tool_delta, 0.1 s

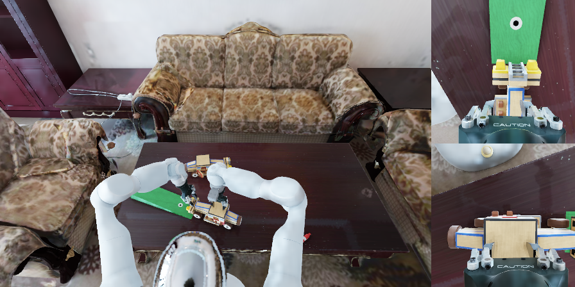R -12 1114 602, -1 100 -2, -94 0 35, 56. L -147 1118 637, 31 95 -12, 35 0 94, 43. Camera 1262, -2 71 70, 100 3 0

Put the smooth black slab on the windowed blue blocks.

R501499492500500500500 L500500500500500500501
